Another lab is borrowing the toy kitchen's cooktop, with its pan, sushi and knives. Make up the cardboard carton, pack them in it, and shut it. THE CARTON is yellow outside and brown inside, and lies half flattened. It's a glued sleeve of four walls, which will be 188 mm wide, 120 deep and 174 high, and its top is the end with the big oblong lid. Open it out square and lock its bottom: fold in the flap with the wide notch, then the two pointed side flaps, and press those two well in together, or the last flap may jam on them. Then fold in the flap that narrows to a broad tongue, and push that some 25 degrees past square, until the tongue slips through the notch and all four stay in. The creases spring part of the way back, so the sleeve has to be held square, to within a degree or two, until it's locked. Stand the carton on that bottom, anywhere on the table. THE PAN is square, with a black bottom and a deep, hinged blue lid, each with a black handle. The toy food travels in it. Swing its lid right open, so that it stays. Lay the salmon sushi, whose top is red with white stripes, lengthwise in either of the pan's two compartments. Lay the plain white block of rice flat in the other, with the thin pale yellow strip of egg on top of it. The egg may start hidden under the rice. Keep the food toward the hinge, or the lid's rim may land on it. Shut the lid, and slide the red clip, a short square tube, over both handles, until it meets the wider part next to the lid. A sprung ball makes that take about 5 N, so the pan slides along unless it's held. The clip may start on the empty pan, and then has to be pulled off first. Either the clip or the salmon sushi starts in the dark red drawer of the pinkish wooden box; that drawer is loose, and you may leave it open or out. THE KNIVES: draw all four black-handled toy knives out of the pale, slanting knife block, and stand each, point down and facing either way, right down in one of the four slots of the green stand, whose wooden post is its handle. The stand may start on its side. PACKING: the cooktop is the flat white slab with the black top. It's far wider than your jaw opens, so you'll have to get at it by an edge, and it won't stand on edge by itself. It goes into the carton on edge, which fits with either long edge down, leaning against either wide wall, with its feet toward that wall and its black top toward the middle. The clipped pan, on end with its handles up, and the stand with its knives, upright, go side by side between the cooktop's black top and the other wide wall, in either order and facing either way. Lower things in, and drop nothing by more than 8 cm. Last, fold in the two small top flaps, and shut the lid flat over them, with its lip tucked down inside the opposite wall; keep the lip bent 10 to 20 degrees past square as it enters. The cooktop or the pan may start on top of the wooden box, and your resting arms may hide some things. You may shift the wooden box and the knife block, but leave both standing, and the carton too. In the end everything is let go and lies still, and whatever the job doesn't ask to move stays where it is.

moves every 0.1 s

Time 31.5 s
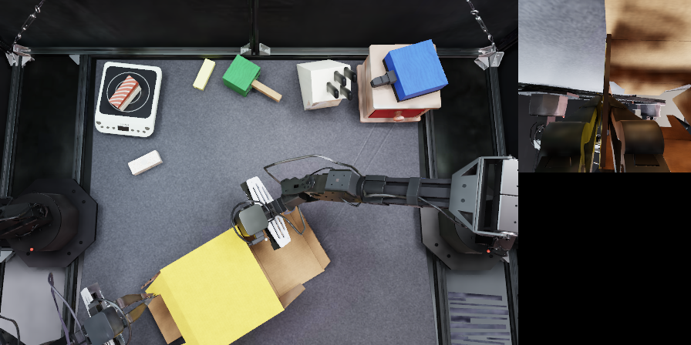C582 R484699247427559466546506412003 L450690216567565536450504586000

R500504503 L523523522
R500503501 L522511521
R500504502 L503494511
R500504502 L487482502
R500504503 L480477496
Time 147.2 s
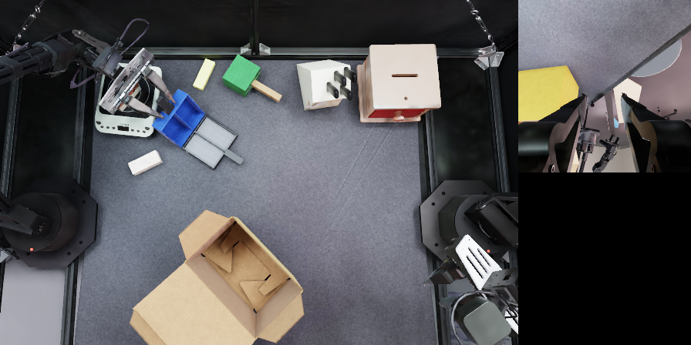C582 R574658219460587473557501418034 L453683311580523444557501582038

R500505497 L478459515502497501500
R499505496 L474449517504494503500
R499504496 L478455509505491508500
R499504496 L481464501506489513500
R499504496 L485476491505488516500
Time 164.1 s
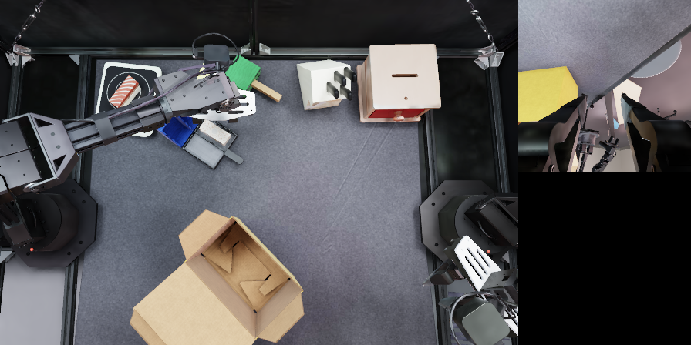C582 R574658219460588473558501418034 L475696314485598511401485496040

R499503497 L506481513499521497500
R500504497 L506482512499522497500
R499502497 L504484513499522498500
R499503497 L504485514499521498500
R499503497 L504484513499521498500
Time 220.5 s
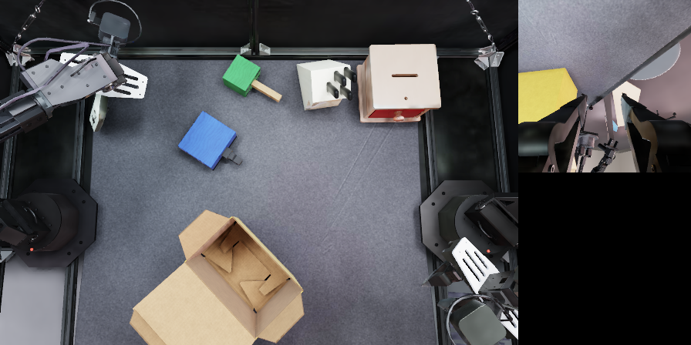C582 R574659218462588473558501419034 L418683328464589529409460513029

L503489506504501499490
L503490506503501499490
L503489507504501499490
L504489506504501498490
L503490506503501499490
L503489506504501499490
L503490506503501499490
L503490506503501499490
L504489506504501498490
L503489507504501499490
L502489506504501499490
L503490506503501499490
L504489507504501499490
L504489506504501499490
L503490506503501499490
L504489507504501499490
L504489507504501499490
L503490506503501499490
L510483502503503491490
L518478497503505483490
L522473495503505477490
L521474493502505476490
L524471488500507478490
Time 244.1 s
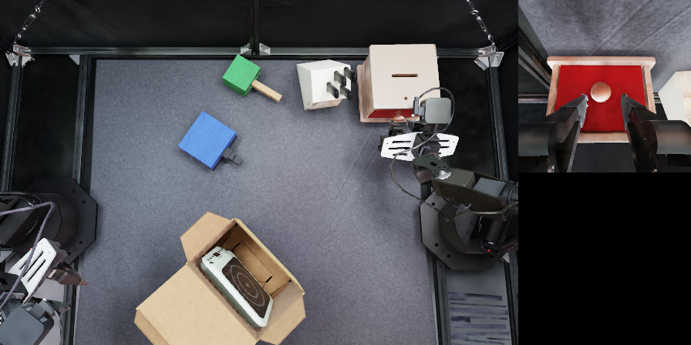C582 R582698310499571570400501497034 L425657219537588471558502581041

R507513514 L503509501503499503500
R507513514 L503509502503498503500
R507508509 L503509501503499503500
R507504503 L503509501503499503500
R505501500501501499466 L503508501503499503500
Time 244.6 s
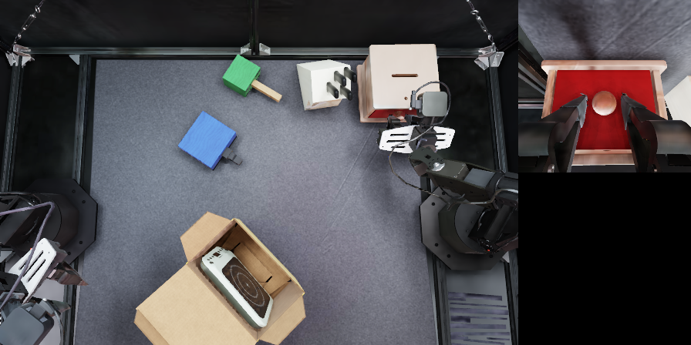C582 R583702314498571570400501497028 L425657219537588471558502581041

R505500500501501500466 L504508501503499503500
R505500500501501499479 L503509502503499503500
R504500500501501499479 L503509501503499503500
R504500499500501499479 L504509502504499503500
R505500499 L504509502504498503500
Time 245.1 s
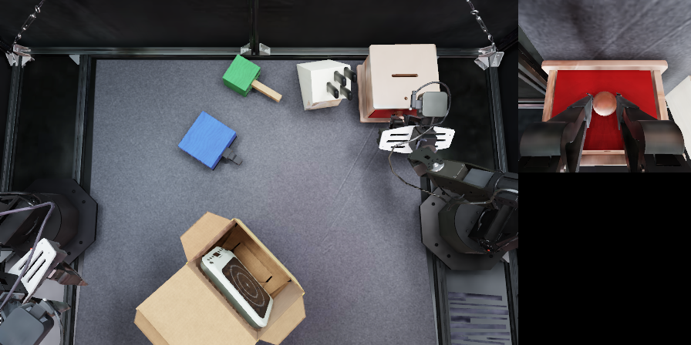C582 R583702315499571571400501498022 L425657219537588471558502581041

R504499500 L503508501503499503500
R505499486 L503508501503499502500
R505500472 L503507501503499503500
R504499462 L503508501503499503500
R504499461 L503508500503499503500
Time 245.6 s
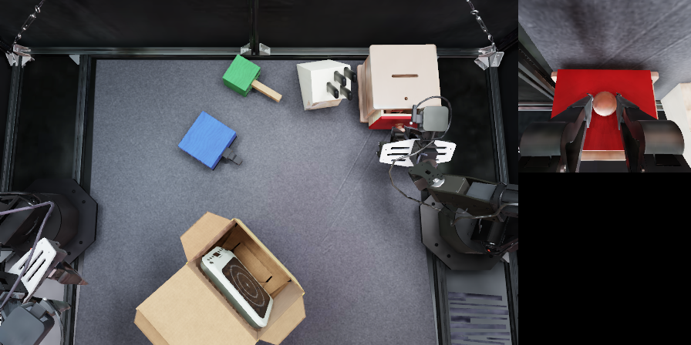C582 R583702305499571570400501498022 L425658219537588472558502582041

R506499474 L503508500503499503500
R507500479 L503508500503499503500
R508500480 L503508501503499503500
R506501479502500499490 L503508501503499502500
R505501486 L503508501503499503500
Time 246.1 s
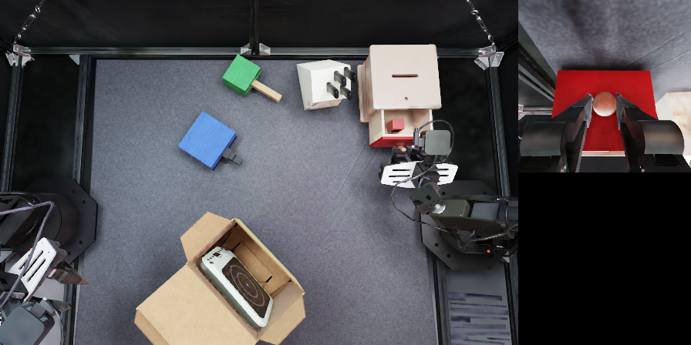C582 R583702295499571570400500498022 L425658219537588472558502582041

R504500490 L503508501503499503500
R506500492 L503509500503499503500
R506500491 L503509500503499503500
R506501492 L503508501503499503500
R505500493 L503508501503499503500
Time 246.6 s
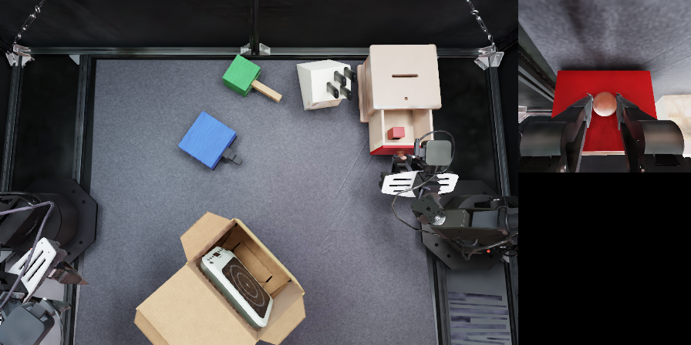C582 R584703291499571570400500498022 L425658219537588472558502582041

R505501493 L503508501503499503500
R506501493 L503508500503499503500
R505500495 L503508500503500503500
R505500498 L503508500503500503500
R505500501 L503509501503499503500
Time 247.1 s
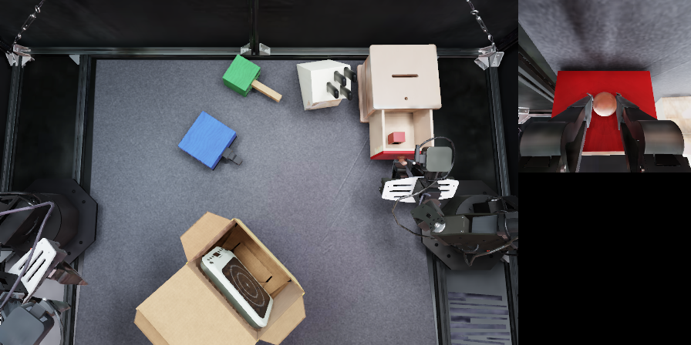C582 R584703288499571570400500498022 L425658219537588471558502581041

R505500501 L503508501503499503500
R505499502 L503509501503499503500
R504499502 L503508501503499503500
R505500501 L504508501503499503500
R506500502 L503508501503499503500
R504499502 L503508501503499503500
R505500502 L503508501503499503500
R505500501 L503508501503499503500
R504500501 L503508501503499503500
R505499502 L503508501503499503500
R505500501 L503508501503499503500
R503499502 L503509501503499503500
R504500501 L502507501502499502500
R504499501 L503505501502499502500
R505499502 L503506501503499502500
R505500502 L502506501503499502500
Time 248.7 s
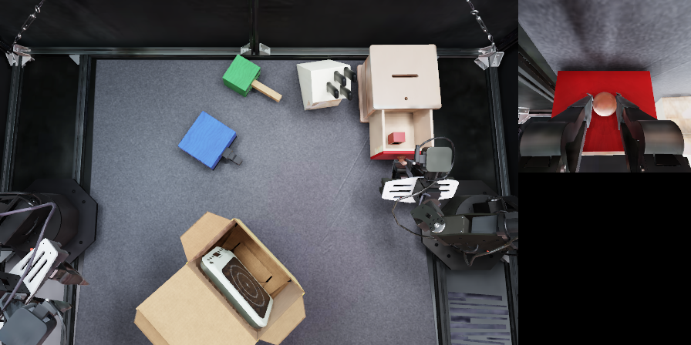C582 R584703288499571570400500498022 L426658219537589472558502582041

R504499501 L503505501
R505500501 L502505500
R505499502 L502505500
R504500502 L502505500
R505500502 L502505500
R505500502 L503504500
R504499502 L502504500
R505500502501500499515 L502504500
R505500502501500499515 L502504500
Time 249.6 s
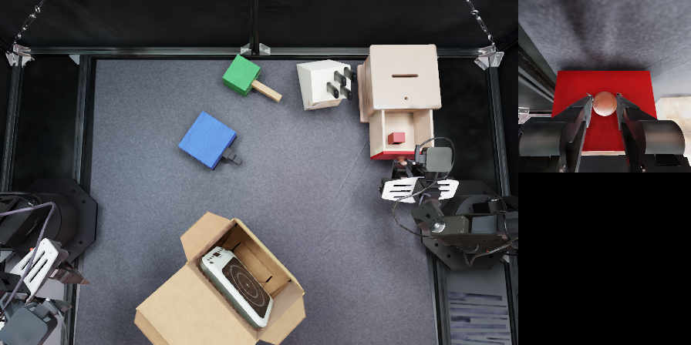C582 R584703288499571570400500498028 L426658219537589473557501582041

R505500502501500499513 L502505501
R505500502 L502505500
R505500502 L502505500
R505499502 L501505500
R504499502 L502505501
R505488494 L502504500
R504476486 L502505500
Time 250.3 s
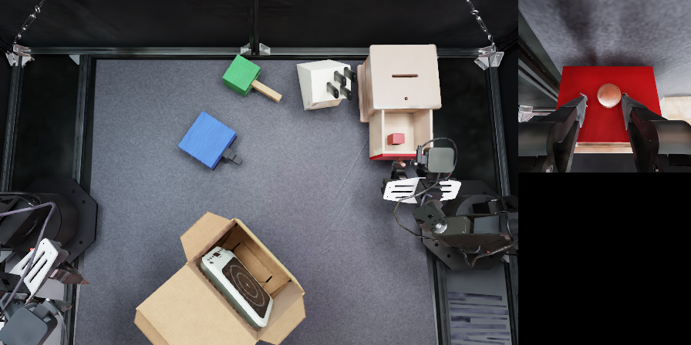C582 R585701287500571570400502499035 L426658219537589473557501582041

R500460483499501499500 L501505500
R496451486496502498500 L502505500
R496455495490505497500 L502505500
R495463502485506496500 L502505501
R496470512481507498500 L502505500
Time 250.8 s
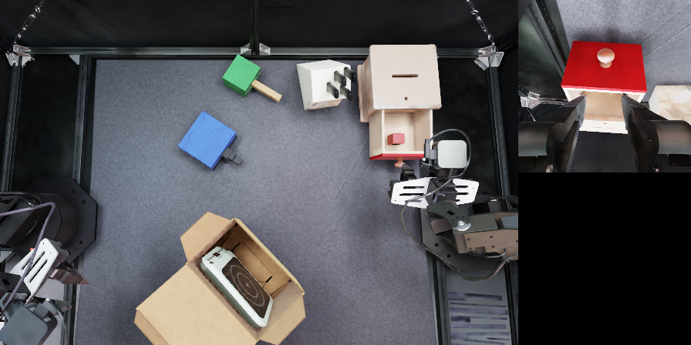C582 R583685283506580559400508499035 L426658219537589473557501582041

R498475518479506500500 L502505500
R499483525479505503500 L502505500
R501489529479505505500 L502504500
R503493530480504506500 L502504500
R504495529480504506500 L502504500
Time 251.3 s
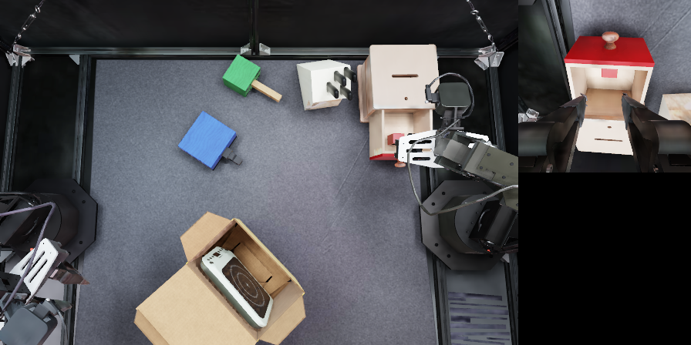C582 R584680293507595530400508500035 L426658219537589473557501582041

R501495520488503505500 L502505500
R501497514487502505500 L502505500
R499495512484499506500 L502504500
R501501512488501505500 L502504500
R501506508494502504500 L502504500
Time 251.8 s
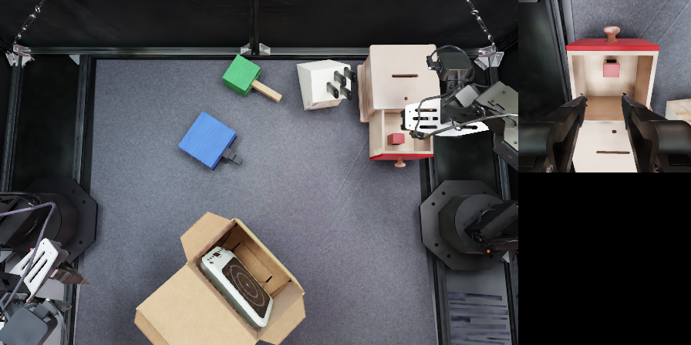C582 R586681299503600509400503500035 L426658219537589473557501582041

R498507503499500503500 L502505501
R499507502 L502505500
R502509500 L501505500
R503509500499500500500 L502505500
R503510500 L502504500
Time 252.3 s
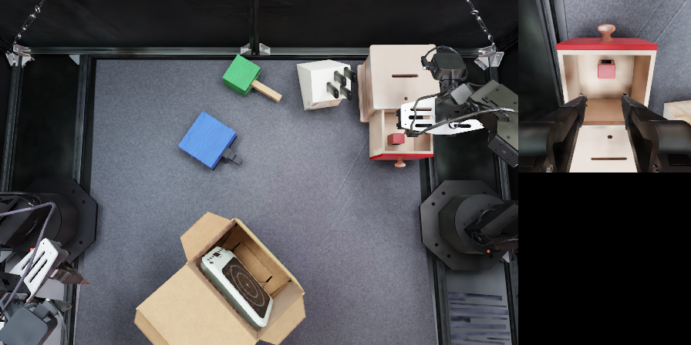C582 R584684300501600508400501500035 L426658219537589473557501582041

R503509500 L502505500
R503507499 L502504500
R503503498 L501506500
R503502498 L502505500
R503500499 L502504500
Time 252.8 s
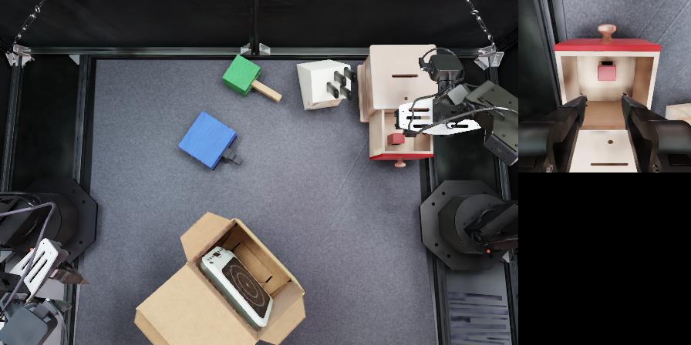C582 R584686301501600507400501500035 L426658219537589473557501582041

R503500499 L501505500
R502500499 L502505500
R502500499 L502505500
R502500499 L502505501
R503500498 L502504500
R503500498 L502504500
R502500499 L502505500
R503500499 L502505501
R503501498 L502504500
R503501498 L502505500
R502500499 L502505500
R502500499 L502505500
R502500499 L502504500
R503500499 L502505500
R503500499 L502505501
R503500498 L502505500
R502500499 L502504500
R502500499 L502505500
R502500498 L502504500
R503500499 L502504500
R502500499 L502504500
R502511498499500501500 L502504500
R501522498 L502504500
R501529498 L502505500
R501532498 L502504500
R501531498 L502505500
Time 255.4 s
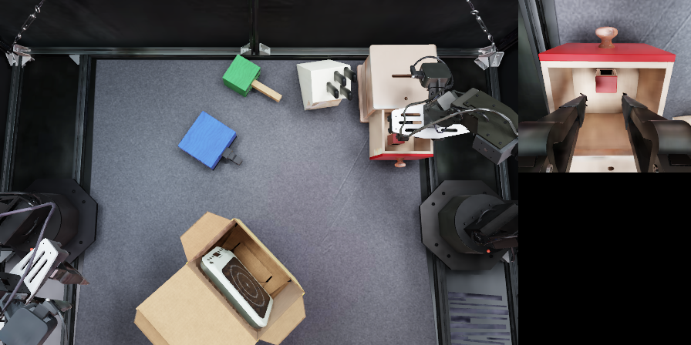C582 R584696301500600507400500499035 L426658219537589473557501582041

R501529499 L502505500
R501529499 L502504500
R501529498 L502505500
R501519497 L502505500
R501508498 L502505500
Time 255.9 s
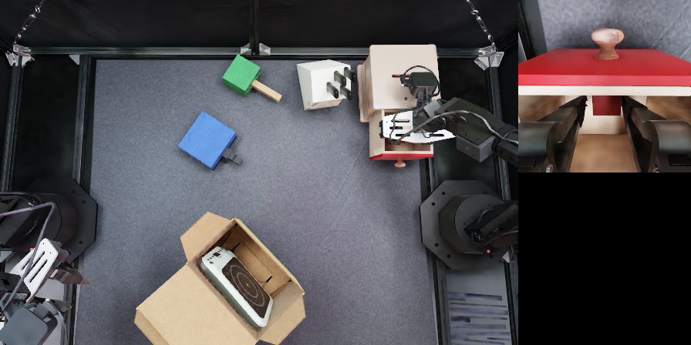C582 R584707301500600507400500499035 L426658219537589473557501582041

R501502497499500500465 L502505500
R502501497499500500465 L502505501
R501500497500500500474 L502505500
R502500496500500500474 L502505500
R501500497500500500474 L502505500
R502500497 L502505501
R501499498 L502504500
R501484497 L502505500
R501468497 L502505500
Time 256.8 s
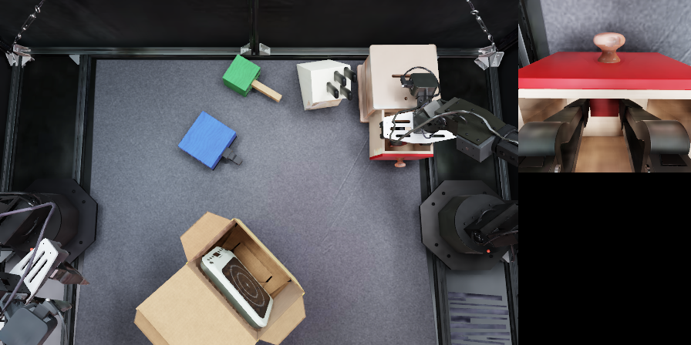C582 R585705300501600505400501499027 L426658219537589473557501582041

R500455500 L502504499
R498450503 L502504500
R498449503 L502504501
R499450503 L502504500
R489457501499494501490 L502504500
